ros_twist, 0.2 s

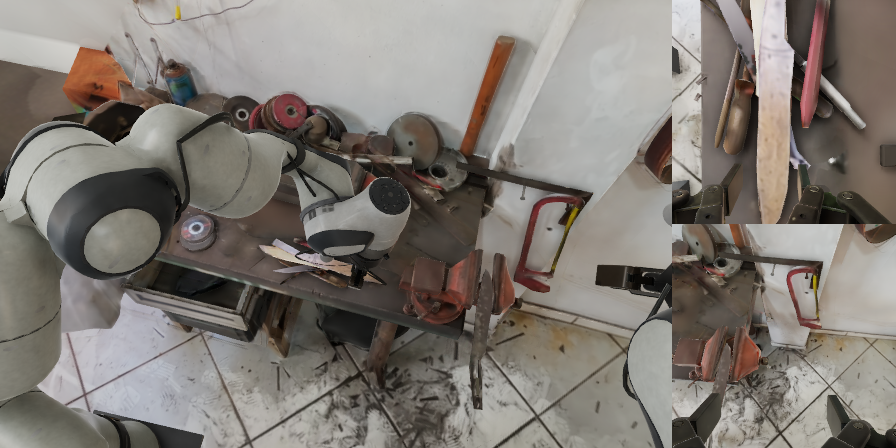R 345 -406 393, 47 0 -88, 1 -100 1, 88. L 471 -10 32, 11 12 -99, 99 -7 11, 49. Camera 0 -55 957, 53 11 -84, 20 -98 0

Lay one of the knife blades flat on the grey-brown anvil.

right_twist: {linear: {x: 0.000, y: 0.000, z: 0.000}, angular: {x: 0.00, y: 0.00, z: 0.00}}
right_gripper: {position: 0.088}
left_twist: {linear: {x: 0.001, y: 0.001, z: -0.011}, angular: {x: 0.00, y: 0.00, z: 0.00}}
left_gripper: {position: 0.050}
